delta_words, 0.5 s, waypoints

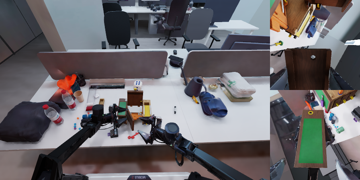R 35 598 305, -82 23 52, -4 89 -45, 82. L -50 644 403, 89 24 39, 4 -89 46, 66. Camera 865, 1 72 69, 100 -1 0

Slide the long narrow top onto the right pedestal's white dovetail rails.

R right 0 open 2 L right 2 up 3 near 3 cw 1 tipright 1 close 15
